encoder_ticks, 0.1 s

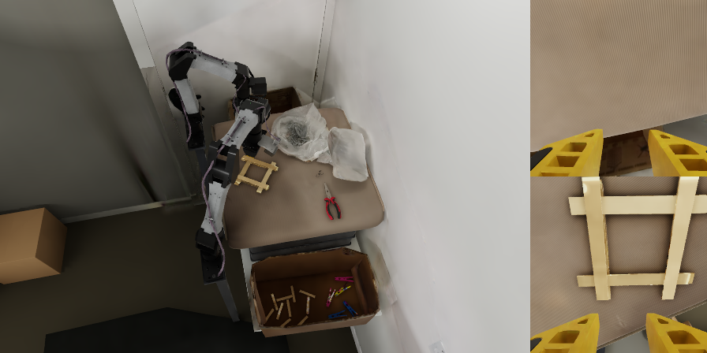R joints 56 127 121 -85 0 91, 239 42 127, -1 0 -100, -57 -82 1, 31. L joints -6 85 56 -61 1 100, 238 288 71, -2 0 -100, -96 27 2, 32. Camera 107 -809 1262, 11 53 -84, 98 -21 0
2680,3490,3427,1078,2048,3082,31,1984,3021,2682,1350,2054,3190,32

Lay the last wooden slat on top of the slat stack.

2680,3447,3392,1082,2051,3082,32,1984,3021,2682,1350,2054,3190,32
